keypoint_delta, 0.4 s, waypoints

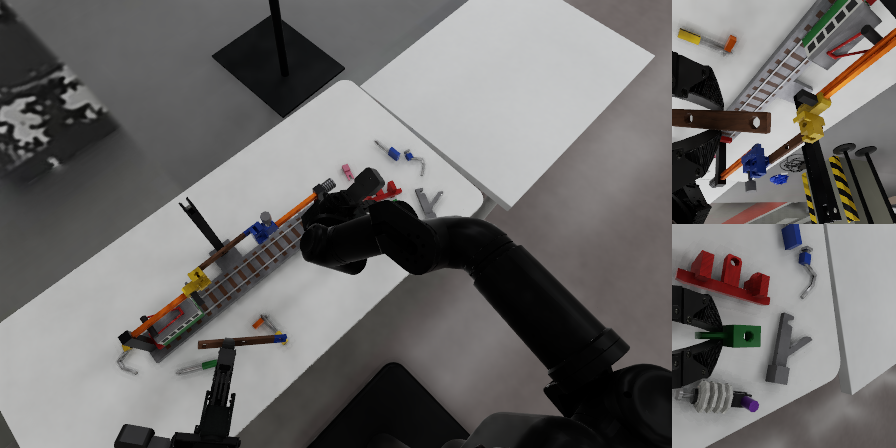R 121 977 442, 61 71 35, 49 1 -87, 6. L -208 819 88, -7 54 84, 29 -80 53, 18. Camera 1053, 0 92 39, 100 0 0

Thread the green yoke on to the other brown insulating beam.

R500500500503500494497500505 L528500502453497494473472514
